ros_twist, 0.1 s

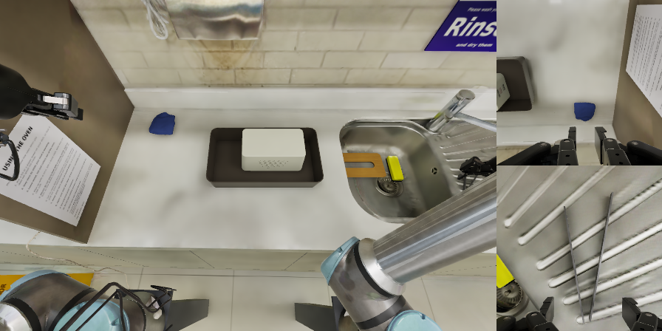R 441 -765 173, 0 0 -100, -58 -82 0, 77. L 373 358 589, 47 -1 -88, 1 100 0, 24. Camera 77 -1 932, 48 3 -88, 3 -100 -1

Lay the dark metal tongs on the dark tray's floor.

right_twist: {linear: {x: 0.000, y: 0.000, z: -0.010}, angular: {x: 0.00, y: 0.00, z: 0.00}}
right_gripper: {position: 0.078}
left_twist: {linear: {x: 0.000, y: 0.000, z: 0.000}, angular: {x: 0.00, y: 0.00, z: 0.00}}
left_gripper: {position: 0.024}
